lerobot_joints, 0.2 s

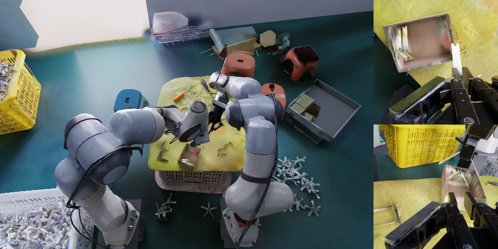R joints 2 46 -1 -91 29 71 7, 418 -154 107, -84 43 -32, 38 90 22, 18. L joints -47 6 -3 -134 -2 144 76, 338 -103 142, 4 -6 -100, 82 -57 7, 10. Camera -190 -26 1188, 52 -1 -85, -2 -100 0
{"right_j1.pos": 2.4, "right_j2.pos": 45.9, "right_j3.pos": -0.6, "right_j4.pos": -90.8, "right_j5.pos": 29.3, "right_j6.pos": 71.4, "right_j7.pos": 7.0, "right_grip.pos": 21, "left_j1.pos": -47.3, "left_j2.pos": 5.6, "left_j3.pos": -2.9, "left_j4.pos": -134.3, "left_j5.pos": -1.6, "left_j6.pos": 144.2, "left_j7.pos": 75.7, "left_grip.pos": 12}

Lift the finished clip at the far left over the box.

{"right_j1.pos": 9.3, "right_j2.pos": 33.4, "right_j3.pos": -8.5, "right_j4.pos": -105.6, "right_j5.pos": 26.2, "right_j6.pos": 83.2, "right_j7.pos": 30.6, "right_grip.pos": 22, "left_j1.pos": -46.2, "left_j2.pos": 7.5, "left_j3.pos": -2.8, "left_j4.pos": -130.4, "left_j5.pos": -4.5, "left_j6.pos": 137.0, "left_j7.pos": 83.9, "left_grip.pos": 0}
